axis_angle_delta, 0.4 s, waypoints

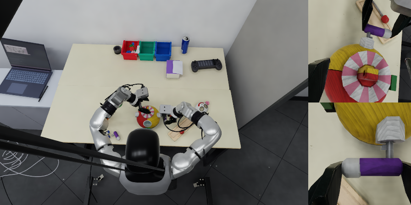R 289 -85 110, 1 54 -84, 100 -3 -1, 59. L 326 10 191, -4 -72 -69, -96 -15 22, 83. Camera -110 -47 1058, 47 3 -88, 2 -100 -2

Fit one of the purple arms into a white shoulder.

right position: -0.1 -0.3 -0.2; rotation: -0.95 -0.28 0.17 1.1; gripper: 1.8
left position: 0.0 0.0 0.0; gripper: 8.3
